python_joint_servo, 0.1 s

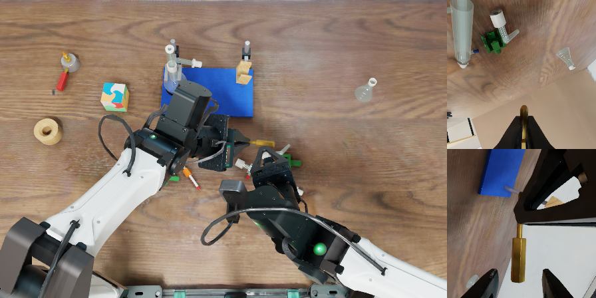R joints 57 66 31 -1 42 -77, 264 -55 183, 89 12 -44, 39 30 87, 32. L joints -29 89 54 -15 33 -116, 302 -16 158, 22 -73 -64, 91 -8 40, 5. Camera 31 33 906, 32 -1 -95, -1 -100 1
right.servo_j([0.997, 1.151, 0.534, -0.021, 0.734, -1.347])
right.gripper.move(0.032)
left.servo_j([-0.510, 1.558, 0.947, -0.255, 0.574, -2.017])
left.gripper.move(0.005)

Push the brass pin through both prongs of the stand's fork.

right.servo_j([0.981, 1.176, 0.519, 0.040, 0.735, -1.366])
right.gripper.move(0.031)
left.gripper.move(0.000)
